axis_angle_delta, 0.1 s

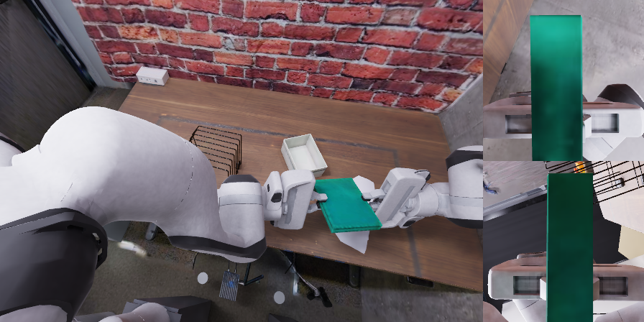R 410 -276 233, -21 98 0, -33 -7 -94, 14. L 385 -162 233, 21 -98 0, 33 7 94, 15. Camera 146 4 791, 50 9 -86, 19 -98 0

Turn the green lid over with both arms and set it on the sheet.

right position: 0.2 -0.1 0.0; rotation: -0.22 0.98 0.02 25.1; gripper: 0.9
left position: 0.2 0.0 0.1; rotation: -0.22 0.98 0.00 25.2; gripper: 0.8
